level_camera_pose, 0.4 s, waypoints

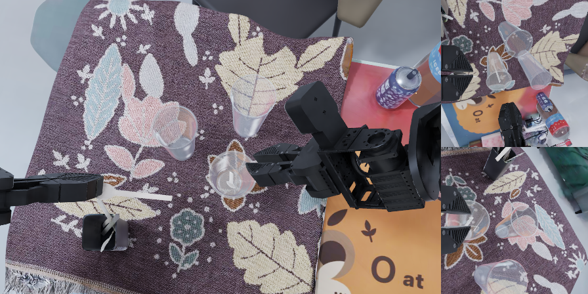R 63 679 144, -55 82 16, 61 27 74, 17. L -180 584 95, 67 72 19, 74 -59 -33, 4. Camera 923, 0 97 25, 100 0 0
R516670286445582516561527574017 L455646274567572519574441467004

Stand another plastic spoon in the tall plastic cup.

R521669286433572519560538570018 L467645282578562511560431460000
